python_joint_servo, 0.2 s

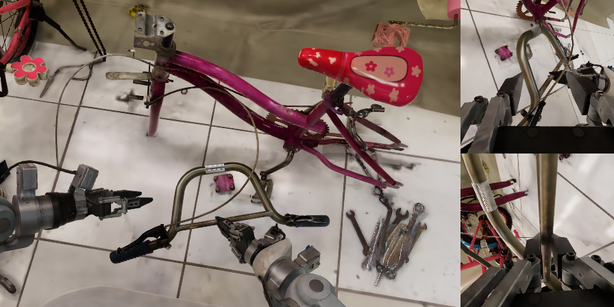R joints -73 55 -17 103 127 -1 10, 308 49 181, 49 71 -51, -60 -14 -78, 11. L joints 109 -22 -36 -111 -81 21 27, 308 209 295, 42 -74 -53, -31 -67 68, 52. Camera 109 -14 1196, 34 6 -94, 18 -98 0
right.servo_j([-1.275, 0.953, -0.297, 1.798, 2.223, -0.009, 0.177])
right.gripper.move(0.011)
left.servo_j([1.909, -0.387, -0.623, -1.932, -1.413, 0.371, 0.469])
left.gripper.move(0.052)

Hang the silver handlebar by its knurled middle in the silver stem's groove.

right.servo_j([-1.303, 0.918, -0.311, 1.749, 2.135, -0.110, -0.052])
right.gripper.move(0.000)
left.servo_j([1.910, -0.385, -0.622, -1.932, -1.415, 0.368, 0.469])
left.gripper.move(0.051)
